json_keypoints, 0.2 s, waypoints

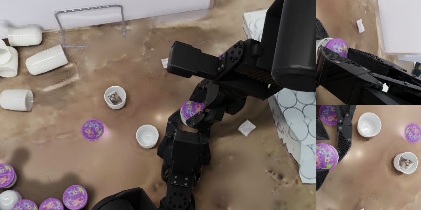R 449 -74 62, 12 32 -94, 93 -37 0, 46. L 446 -66 19, 84 -34 -42, -38 -93 0, 41. Camera 157 61 828, 38 -8 -92, -19 -98 0
{"right": {"points": [434.6, -112.6, 174.7, 418.5, -62.2, 62.0, 480.0, -86.7, 61.8]}, "left": {"points": [345.2, -25.4, 69.4, 434.7, -94.6, 19.2, 457.5, -38.3, 19.0]}}

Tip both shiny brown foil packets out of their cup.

{"right": {"points": [442.3, -165.9, 164.9, 428.4, -116.7, 51.9, 486.9, -140.4, 52.0]}, "left": {"points": [345.8, -24.5, 68.9, 435.7, -92.6, 18.5, 457.7, -38.6, 18.5]}}
